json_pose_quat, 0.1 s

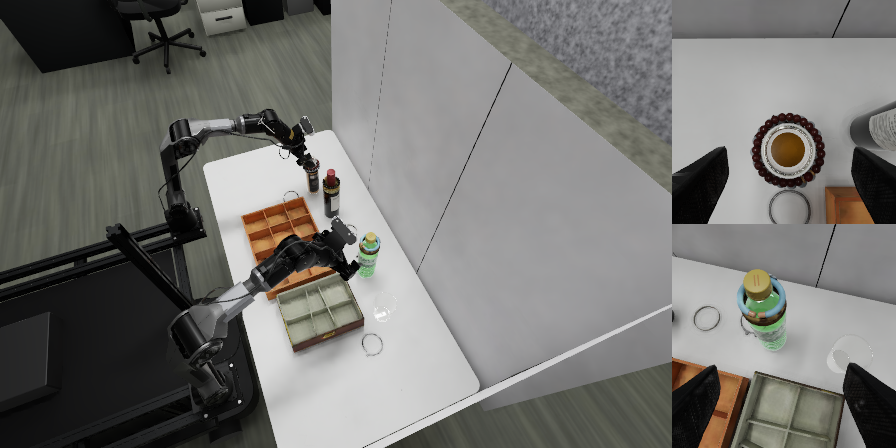R 436 -163 302, 62 22 -75, 29 -96 -3, 82. L 475 313 199, 48 1 -88, 2 -100 0, 82. Camera 246 -579 1133, 20 52 -83, 93 -36 0
{"right": {"position": [0.436, -0.163, 0.302], "rotation": [0.067, -0.926, -0.132, -0.347], "gripper": 0.082}, "left": {"position": [0.475, 0.313, 0.199], "rotation": [0.004, -0.969, -0.011, -0.246], "gripper": 0.082}}

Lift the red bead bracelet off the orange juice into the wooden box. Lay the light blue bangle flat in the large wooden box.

{"right": {"position": [0.460, -0.147, 0.290], "rotation": [0.060, -0.923, -0.149, -0.349]}, "left": {"position": [0.482, 0.313, 0.197], "rotation": [0.001, -0.970, -0.011, -0.244]}}
